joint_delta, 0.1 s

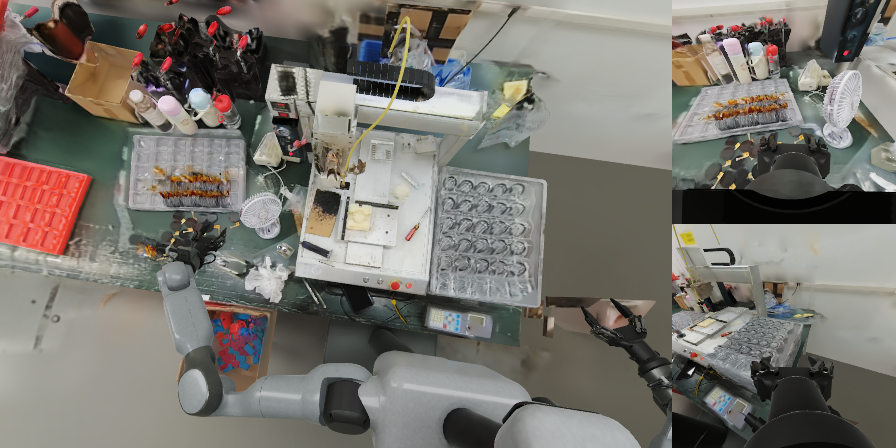R joints 41 -56 -66 123 56 -32 -52, 288 -456 352, 75 32 -58, 37 -93 -3, 89. L joints 95 -22 -52 -59 -48 12 40, 374 738 101, 70 -3 -71, -5 -100 -2, 63. Camera 222 274 1334, 18 3 -98, 15 -99 0

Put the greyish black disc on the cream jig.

L377498631500506577442499
